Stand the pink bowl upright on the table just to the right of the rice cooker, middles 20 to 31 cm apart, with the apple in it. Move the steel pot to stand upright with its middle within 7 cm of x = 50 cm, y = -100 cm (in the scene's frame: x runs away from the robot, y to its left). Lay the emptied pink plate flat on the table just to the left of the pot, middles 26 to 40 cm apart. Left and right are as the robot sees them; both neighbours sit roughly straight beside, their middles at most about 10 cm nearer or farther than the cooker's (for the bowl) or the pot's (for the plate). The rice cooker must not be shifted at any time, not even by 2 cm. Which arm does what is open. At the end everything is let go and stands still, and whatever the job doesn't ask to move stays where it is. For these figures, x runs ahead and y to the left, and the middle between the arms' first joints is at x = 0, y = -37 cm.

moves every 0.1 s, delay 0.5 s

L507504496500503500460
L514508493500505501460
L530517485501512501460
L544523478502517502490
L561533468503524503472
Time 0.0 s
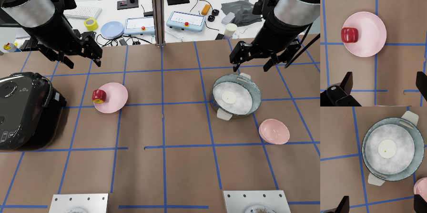C567 R566593320507600502599493492088 L434587323500599511600499504088

L574540461503529503488
L583545456503533504500
L589549453503535504500
L591550451503536504500
L593551450503536504500
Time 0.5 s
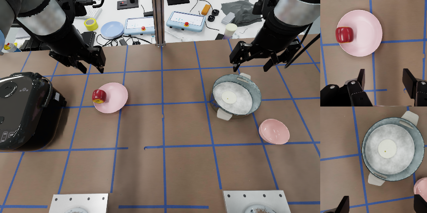C567 R566593320507600502599493492088 L440591321500599511600500496052

L593552450503537504500
L594553450503537504500
L594553450503537504500
L595552450503537504500
L597550452503537504500
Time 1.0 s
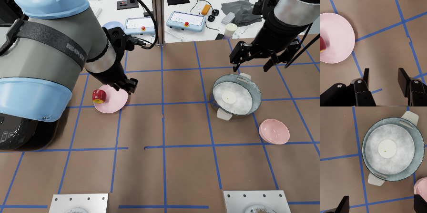C567 R566593320507600502599493492088 L464604308501599514593505463044

L599548454503537504500
L602544458504538504500
L605541461504538504500
L608536466504538504500
L611532469504538504500
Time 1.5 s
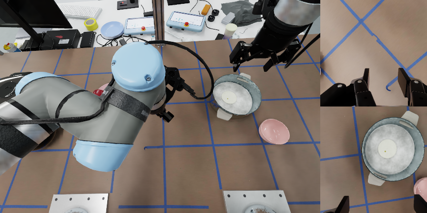C567 R566593320507600502599493492088 L493619294502599516572510431044

L613527474503538504500
L615524477503538504500
L616519482503538504500
L617516485503538504500
L618513487503538504500
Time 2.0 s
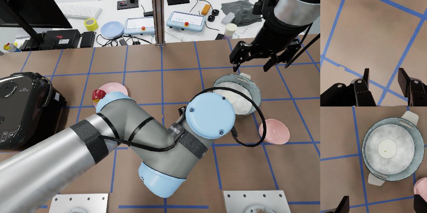C567 R566593320507600502599493492088 L524633282505598518540515410044

L618512489503537504500
L617514491503537504500
L616517493503537504500
L607523496503535504500
L598527498503533504500
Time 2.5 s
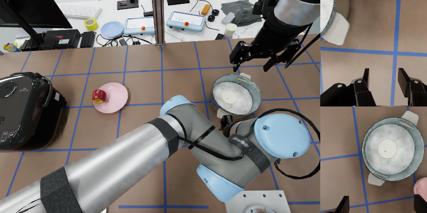C567 R566593320507600502599493492088 L558639277508598519501519402044

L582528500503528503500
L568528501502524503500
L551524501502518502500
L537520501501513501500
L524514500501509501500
